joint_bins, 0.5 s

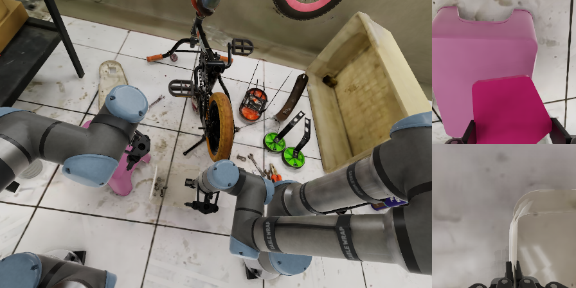R joints -17 -80 -156 -25 81 -98, 253 -109 30, 19 10 -98, 17 98 13, 5. L joints -108 -73 -126 -71 115 94, 321 201 216, 13 40 -91, -92 38 4, 77. Camera -3 2 850, 47 -21 -86, -10 -98 19

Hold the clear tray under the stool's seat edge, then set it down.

128 128 128 128 128 128 1 92 125 101 157 109 115 107
